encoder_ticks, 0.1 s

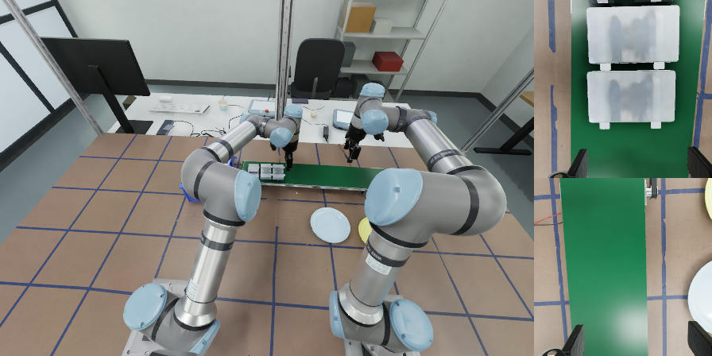R joints 84 -71 80 -99 -91 85, 637 -306 256, 0 0 -100, -100 2 0, 87. L joints -112 -135 -57 -78 91 -115, 680 -42 136, 0 0 -100, 100 5 0, 87. Camera -115 29 936, 66 3 -75, 6 -100 2
3004,1236,2958,918,1016,3016,87,779,516,1402,1160,3080,743,87

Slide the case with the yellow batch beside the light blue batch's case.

done
